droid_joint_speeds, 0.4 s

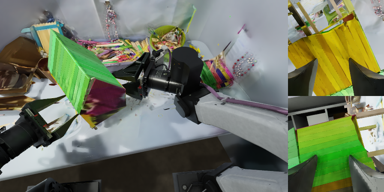R joints 22 87 37 38 -43 88, 295 44 195, 40 90 -16, -17 -10 -98, 54. L joints 28 38 30 -42 50 -101, 221 176 190, 72 -48 -50, 69 51 52, 54. Camera 60 -1 557, 45 -7 -89, -8 -100 3

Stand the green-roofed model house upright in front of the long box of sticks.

[0.01, 0.12, -0.04, 0.03, -0.05, -0.11, 0.38, 0.02, 0.00, -0.25, 0.24, 0.04, -0.03, 0.38]
